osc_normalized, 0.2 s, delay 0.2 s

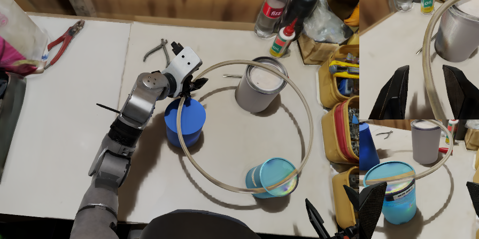R 167 -265 173, 86 44 -27, 45 -89 -1, 82. L 420 25 148, 59 -61 -53, -71 -70 1, 34. Camera 98 29 732, 32 5 -95, 16 -99 0

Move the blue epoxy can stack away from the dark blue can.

[0.000, 0.000, 0.000, 0.000, 0.000, 0.000, -1.00, -0.146, 0.153, 0.097, -0.046, -0.052, -0.017, -0.80]
